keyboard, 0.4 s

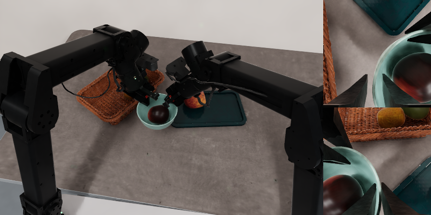R 21 589 510, -55 79 26, 62 18 77, 6. L -53 595 503, 29 96 3, 70 -19 -69, 16. Camera 722, 0 78 63, 100 0 0

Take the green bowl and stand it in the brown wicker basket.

R> z23 L> x16
